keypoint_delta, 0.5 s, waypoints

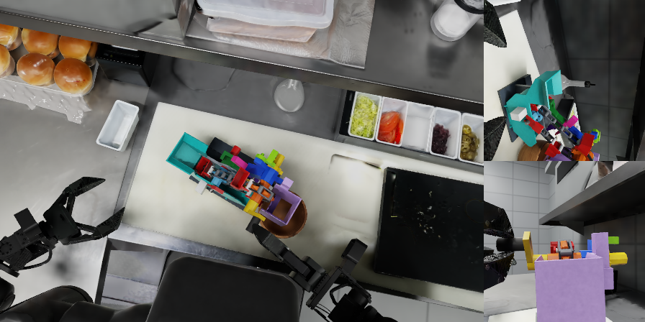R 28 853 59, -76 0 65, 0 100 0, 18. L -294 930 153, 77 26 58, 61 -5 -79, 85. Camera 1110, 0 97 24, 100 0 0

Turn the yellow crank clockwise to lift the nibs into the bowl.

R506510497500513500500489499 L500500500503500497497500504
